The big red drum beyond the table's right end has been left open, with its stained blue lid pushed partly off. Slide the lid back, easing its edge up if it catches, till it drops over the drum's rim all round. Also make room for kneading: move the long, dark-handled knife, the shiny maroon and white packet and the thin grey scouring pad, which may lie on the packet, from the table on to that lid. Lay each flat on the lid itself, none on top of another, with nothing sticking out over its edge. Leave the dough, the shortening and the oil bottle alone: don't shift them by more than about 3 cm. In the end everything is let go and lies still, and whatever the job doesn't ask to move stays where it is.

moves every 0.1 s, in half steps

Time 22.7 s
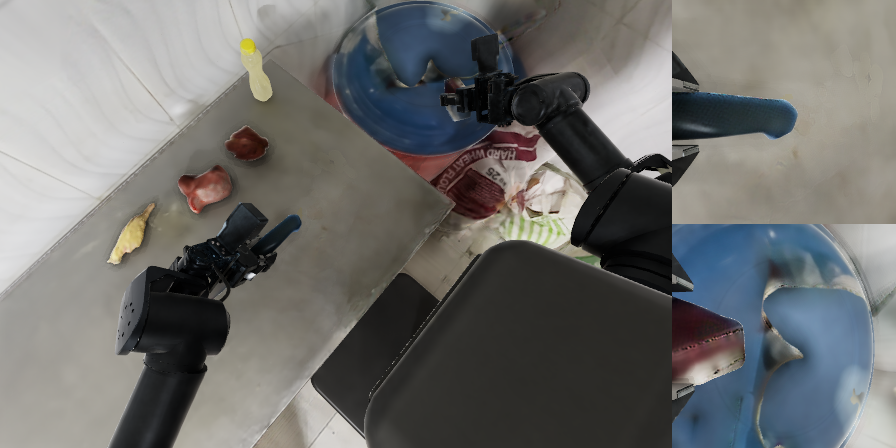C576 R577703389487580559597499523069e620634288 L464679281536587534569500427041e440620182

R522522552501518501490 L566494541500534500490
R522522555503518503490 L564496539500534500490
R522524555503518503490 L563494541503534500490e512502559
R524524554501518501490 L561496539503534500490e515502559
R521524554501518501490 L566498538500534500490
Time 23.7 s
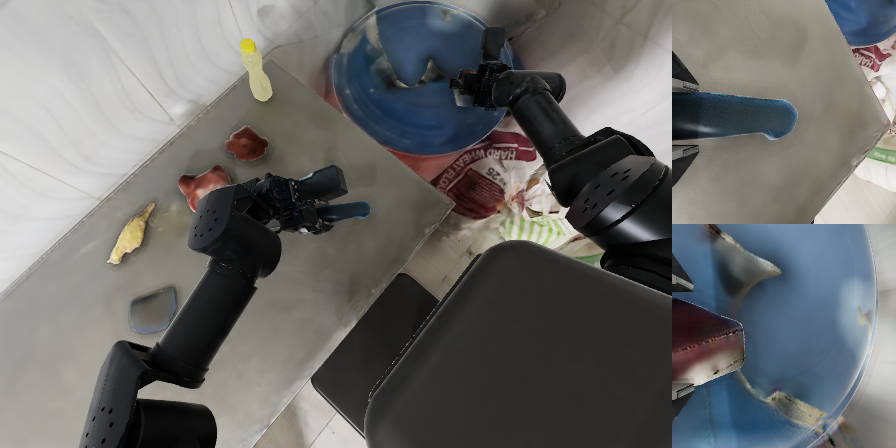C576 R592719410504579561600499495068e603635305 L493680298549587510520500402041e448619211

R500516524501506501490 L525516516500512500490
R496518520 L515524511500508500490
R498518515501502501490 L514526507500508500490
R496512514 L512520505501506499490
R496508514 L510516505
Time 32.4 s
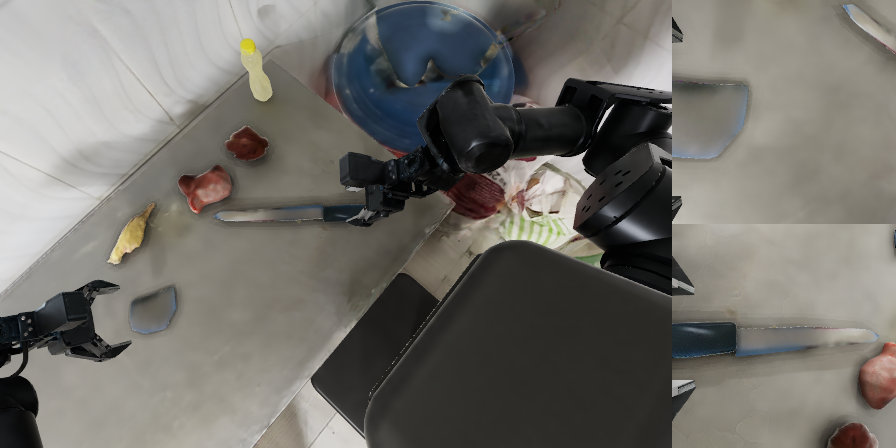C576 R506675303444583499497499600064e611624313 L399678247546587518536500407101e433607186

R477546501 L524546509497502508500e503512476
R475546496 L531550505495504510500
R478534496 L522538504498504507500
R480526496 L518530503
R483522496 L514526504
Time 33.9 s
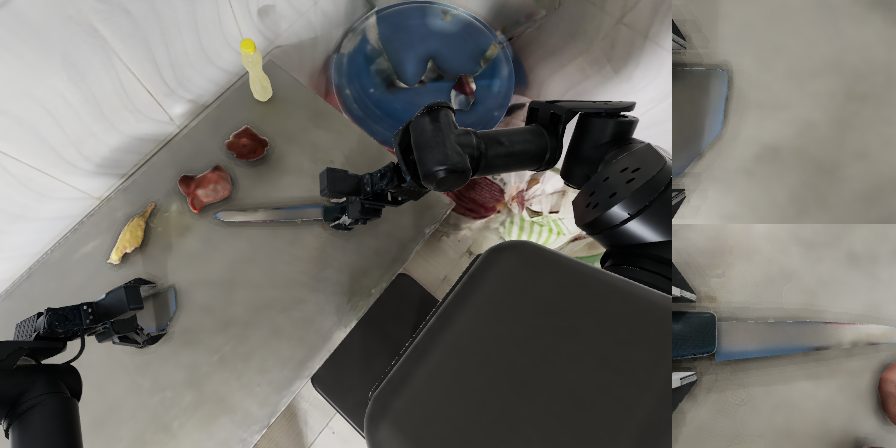C576 R498690303445583498496500600047e604630311 L407693249541590515535500406091e435611184

R497498500499500501467 L503500500500500500478
R499498499499500501481 L500502497500500500486
R501500499500498500481 L500502497500500500486
R500500500500500500481 L500502497500500500486
hold
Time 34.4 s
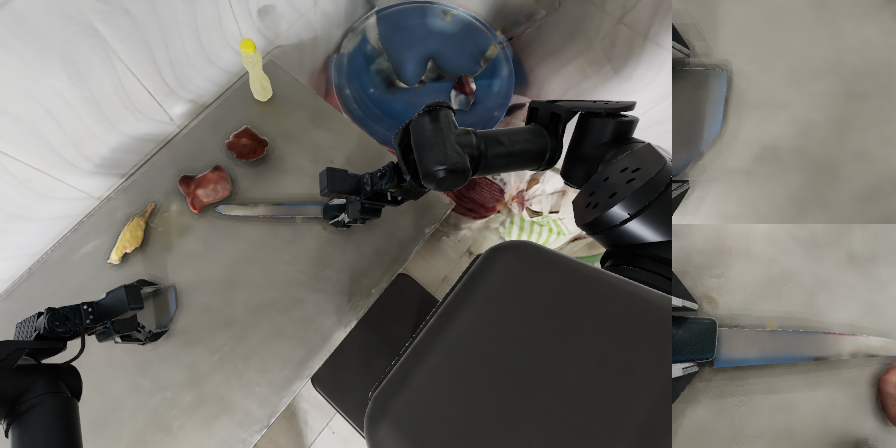C576 R498690303444583498496500600040e604630311 L407693249541590515534500406086e435611184

hold
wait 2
R500472500 L501484499
R500444500 L501466499
R499424511501504504490 L509458508
R503422519501508504490 L516458518
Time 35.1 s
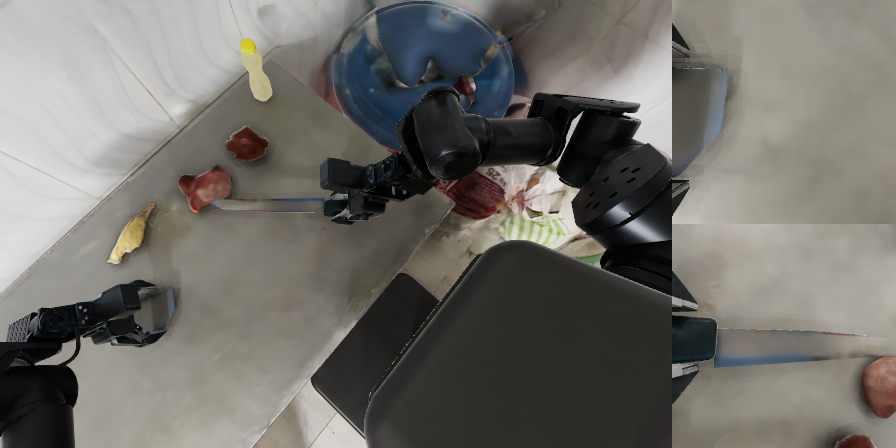C576 R499681303445583497497501600040e603630312 L408689249541590515535499406086e434609180

R509426522501508501490 L523462520501504501490
R517436531501516501490e508482515 L528468523
R524442545503524503490e527468519 L531474526503506500490
R530462549503520500490 L527482521
R535480549503522500490 L531484523
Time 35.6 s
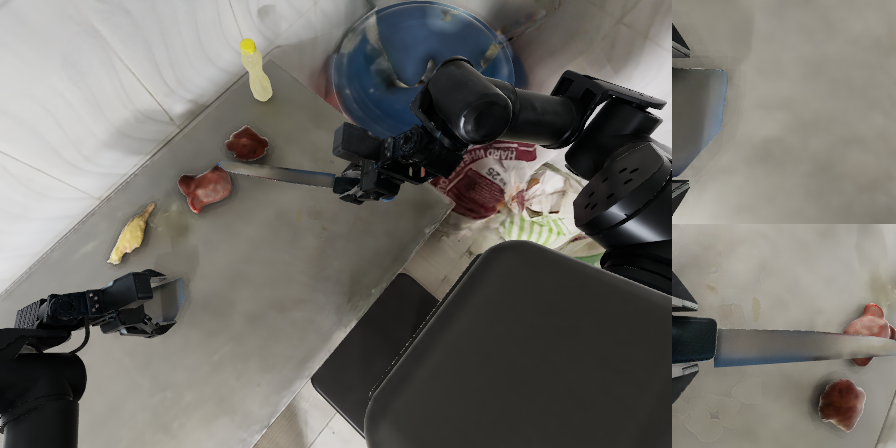C576 R504666311444583507513501599040e607625314 L415683254541590514532500405086e433608176

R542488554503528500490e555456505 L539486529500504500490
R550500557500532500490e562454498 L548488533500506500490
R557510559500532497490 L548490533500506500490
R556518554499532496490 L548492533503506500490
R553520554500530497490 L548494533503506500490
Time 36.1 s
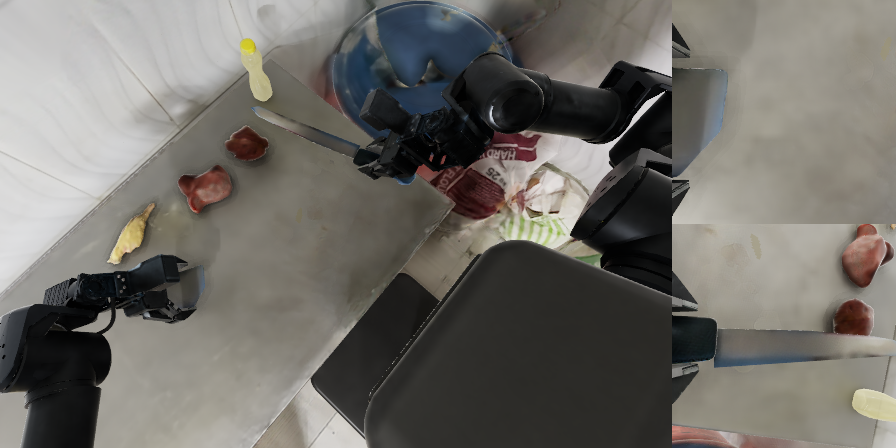C576 R516666325448583522539500592040e620619311 L426682260541590513529500404081e433608177

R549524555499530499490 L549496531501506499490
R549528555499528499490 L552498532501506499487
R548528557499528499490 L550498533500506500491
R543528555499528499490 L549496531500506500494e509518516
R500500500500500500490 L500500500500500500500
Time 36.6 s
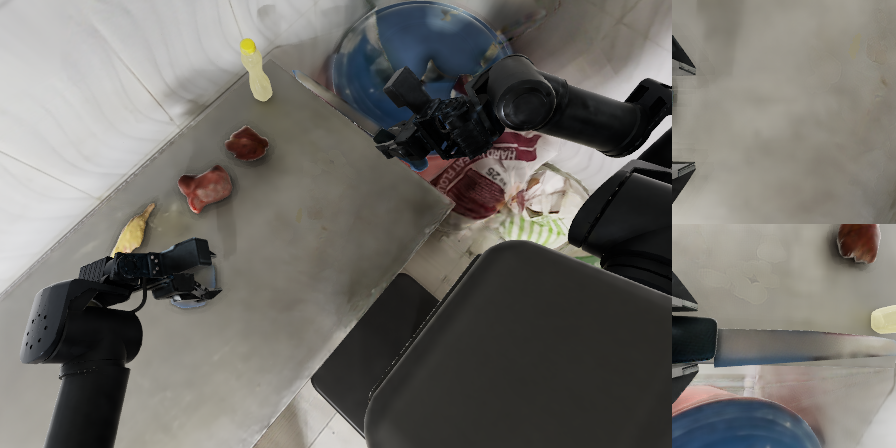C576 R526672338455583532558500581040e625619304 L437682267542590511525500403064e434610181

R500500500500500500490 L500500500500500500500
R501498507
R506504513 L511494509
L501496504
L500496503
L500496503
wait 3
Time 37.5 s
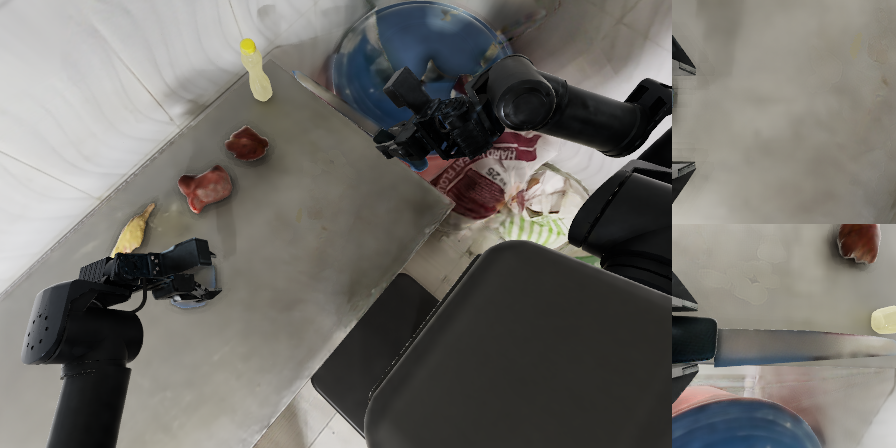C576 R526672338455583532558500581040e625619304 L436682267541590510526499403064e435611180

hold
R514510525500512500490 L496500498500500500538
R530522549500524500490 L489500496501500499538
R538528555500526500490 L485500495501500499527
R538530552500526500490 L482502492500498500509
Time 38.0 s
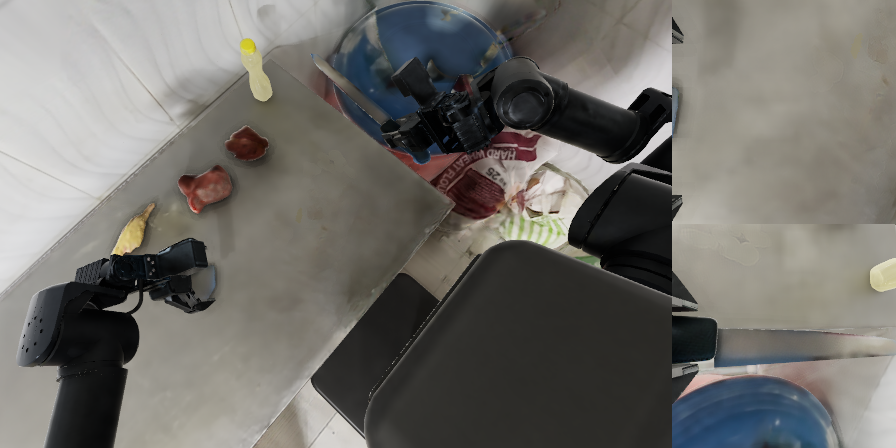C576 R531676347460583539570500572040e626621301 L435682266542590511525500403101e435611180

R538530555500526500490 L481502490
R538532558499526499490 L478500490500498497500
R538532558499524499490 L476500491
R535530560500524500490 L476502491
R533530556500524503490e487522488 L479502492
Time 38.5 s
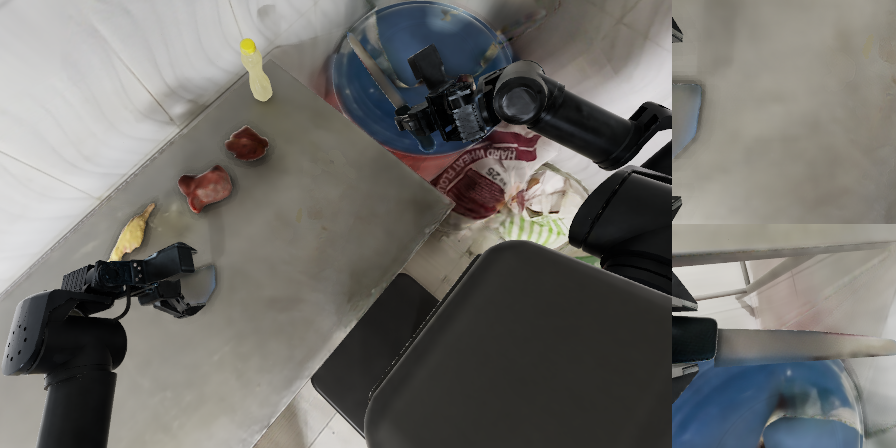C576 R540684362470583547584499555040e625625298 L430682264543590511526500403101e434610180

R532532557500522503490e484522490 L479502492
R531532556499520501490 L479502492501498499500
R530530559500520500490 L481502493
R529532557501520501490 L479504492
R529534557500518503490 L481506490500500497500
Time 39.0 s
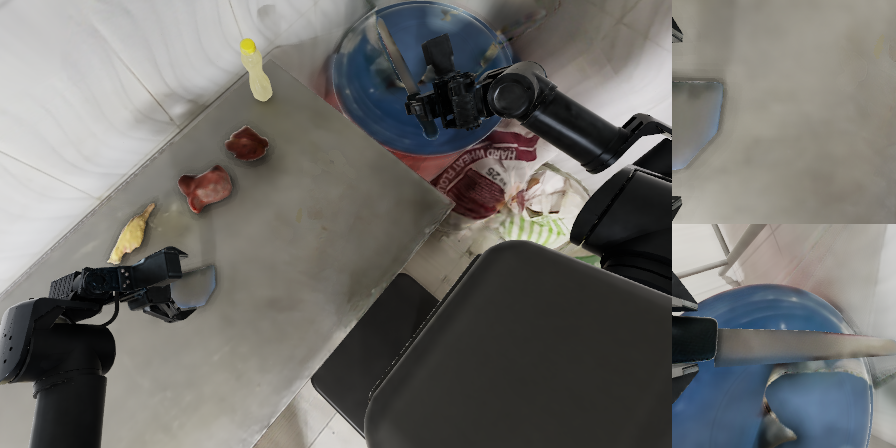C576 R549692376479583552592500539040e621628298 L426683262544589512526500403101e434610181

R529534554499518501490 L482506492
R531534556500516500490 L485512495
R526534557500514500490 L492514497
R528534556500516500490 L495518497
R526534557500516503490e465514515 L500518497
